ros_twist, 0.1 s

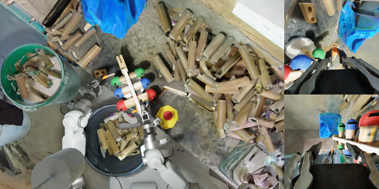R 561 2 277, 96 24 -17, -16 -4 -99, 80. L 706 206 246, 76 -39 -52, 62 21 76, 16. Camera 518 -3 1321, 8 0 -100, -2 -100 0

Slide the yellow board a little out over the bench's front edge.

right_twist: {linear: {x: 0.000, y: 0.005, z: 0.007}, angular: {x: 0.01, y: -0.03, z: 0.03}}
right_gripper: {position: 0.086}
left_twist: {linear: {x: 0.190, y: 0.017, z: -0.106}, angular: {x: -0.02, y: 0.19, z: -0.02}}
left_gripper: {position: 0.000}
